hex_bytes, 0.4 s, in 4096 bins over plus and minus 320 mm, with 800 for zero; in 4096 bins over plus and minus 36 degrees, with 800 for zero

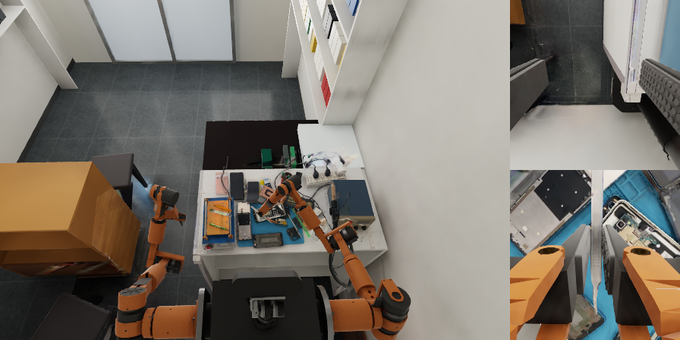R 53 1338 623, -25 96 12, 60 6 80, 10. L -370 1276 531, 0 100 1, 100 0 3, 72. Camera 1437, 1 83 55, 100 -2 0

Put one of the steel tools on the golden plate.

B1F43A7568A595E4A6E86800800800800800800013
